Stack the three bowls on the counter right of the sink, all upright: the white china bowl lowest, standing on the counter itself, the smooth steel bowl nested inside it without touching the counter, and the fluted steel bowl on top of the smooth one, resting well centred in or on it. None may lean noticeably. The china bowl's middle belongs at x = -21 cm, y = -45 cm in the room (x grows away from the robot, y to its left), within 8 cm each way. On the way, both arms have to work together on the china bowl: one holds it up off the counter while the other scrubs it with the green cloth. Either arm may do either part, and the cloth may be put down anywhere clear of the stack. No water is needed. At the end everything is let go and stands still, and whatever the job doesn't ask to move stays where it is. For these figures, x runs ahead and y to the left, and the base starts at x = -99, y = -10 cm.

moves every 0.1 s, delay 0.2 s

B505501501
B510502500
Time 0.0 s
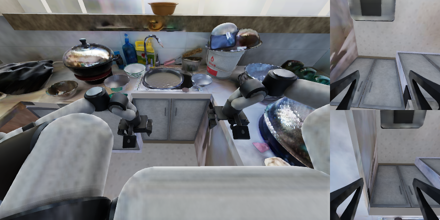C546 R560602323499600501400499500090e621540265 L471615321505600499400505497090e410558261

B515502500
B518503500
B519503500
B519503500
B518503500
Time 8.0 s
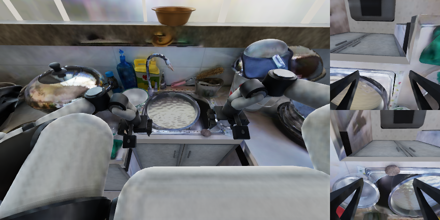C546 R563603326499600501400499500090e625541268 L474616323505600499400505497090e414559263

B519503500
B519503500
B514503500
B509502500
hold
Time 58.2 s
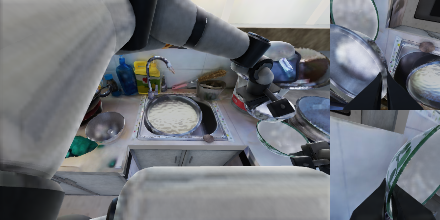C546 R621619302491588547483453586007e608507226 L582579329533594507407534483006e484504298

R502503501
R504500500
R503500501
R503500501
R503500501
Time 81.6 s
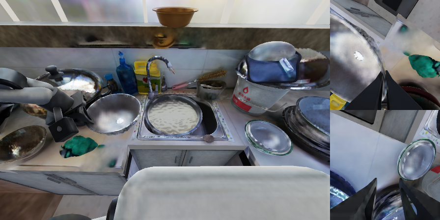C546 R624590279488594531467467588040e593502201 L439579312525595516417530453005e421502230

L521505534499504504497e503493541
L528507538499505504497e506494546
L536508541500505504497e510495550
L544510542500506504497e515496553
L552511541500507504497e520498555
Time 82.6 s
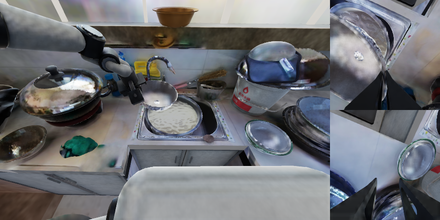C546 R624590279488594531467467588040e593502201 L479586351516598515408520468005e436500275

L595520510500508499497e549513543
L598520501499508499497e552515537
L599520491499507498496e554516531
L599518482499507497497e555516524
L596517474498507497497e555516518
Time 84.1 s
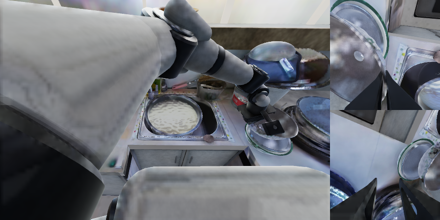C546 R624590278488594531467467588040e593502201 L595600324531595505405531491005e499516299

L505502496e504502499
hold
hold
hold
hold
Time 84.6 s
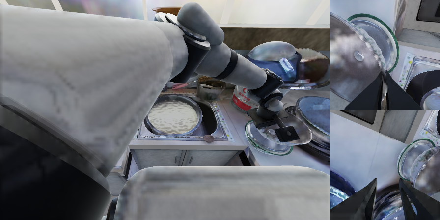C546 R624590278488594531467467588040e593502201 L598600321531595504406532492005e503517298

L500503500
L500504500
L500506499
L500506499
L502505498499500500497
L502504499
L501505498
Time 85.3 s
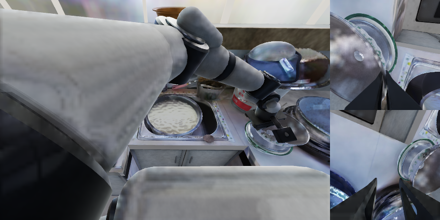C546 R624590278488594531467467588040e593502201 L598602321531595503406531490005e503518299

L500506497
L500506498
L501505500
L501504500
L502505500
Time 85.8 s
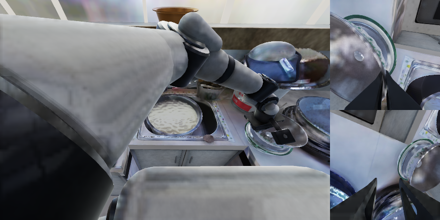C546 R624590278488594531467467588040e593502201 L598605320530595502405531490005e503520299

L502505499e498508503
L501505499e498508504
L501505498
L501504498
L500505500
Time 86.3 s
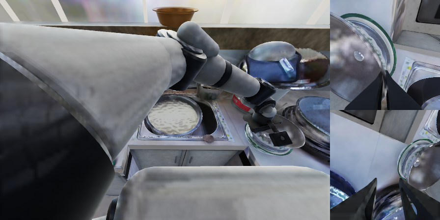C546 R624590278488594531467467588040e593502201 L598607320531595502406531490005e503522300

L500505501
L500506500
L501506499
L502504500
L501503500
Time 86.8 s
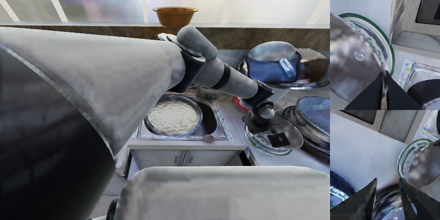C546 R624590278488594531467467588040e593502201 L598610320531595502405531490005e503523300

L501503500
L501503499
L502503499e498507503
L502504499e498508503
L501504499
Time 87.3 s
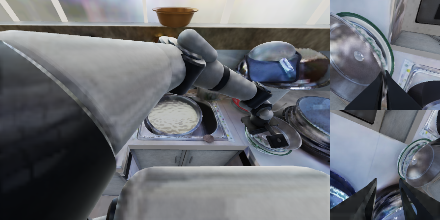C546 R624590278488594531467467588040e593502201 L598611321531595503405531490005e504524300

L500500500
L500500500
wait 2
L499501500500500500522
L499501500500500500522
L500501500500500500517
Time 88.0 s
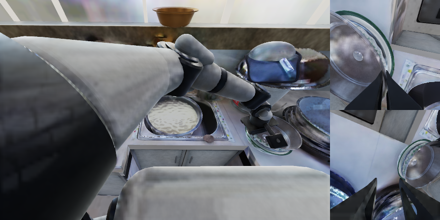C546 R624590278488594531467467588040e593502201 L598612321532595503406532490016e503526301

hold
hold
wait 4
L498496500
L497492500
L495483499
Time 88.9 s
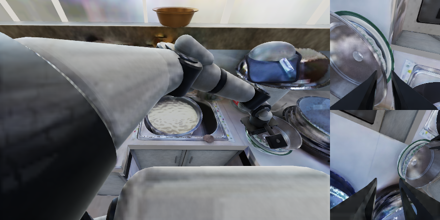C546 R624590278488594531467467588040e593502201 L598611321532595502406532490025e502524301

L493475500
L488462500
L483452501
L484456504
L486465505
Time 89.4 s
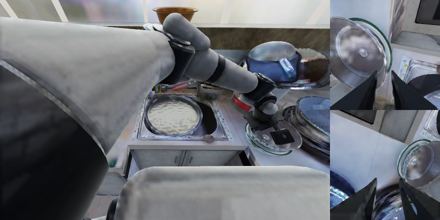C546 R624590278488594531467467588040e593502201 L594597319532595501406532491025e497518301

L492481501
L497493499
hold
L500499497
L501499497
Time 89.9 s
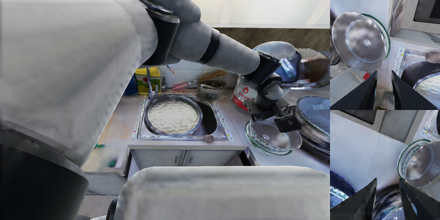C546 R624590278488594531467467588040e593502201 L590588322532595504406532490025e491511300

L501500497
hold
hold
hold
hold
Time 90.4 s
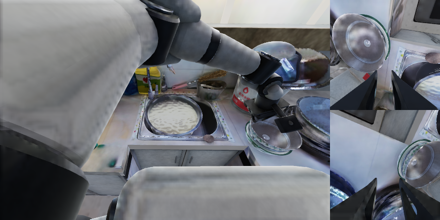C546 R624590278488594531467467588040e593502201 L590588321532595503406532489025e491510300

hold
hold
hold
hold
hold
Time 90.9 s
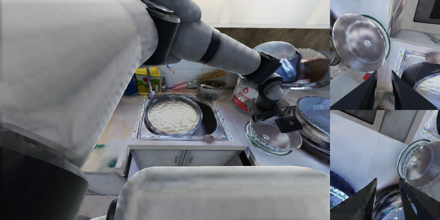C546 R624590278488594531467467588040e593502201 L590588321532595503406532489025e491510300

hold
hold
hold
hold
hold
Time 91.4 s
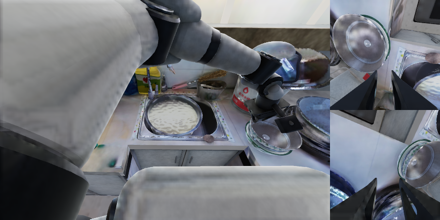C546 R624590278488594531467467588040e593502201 L590588321532595503406532489025e491510300

done
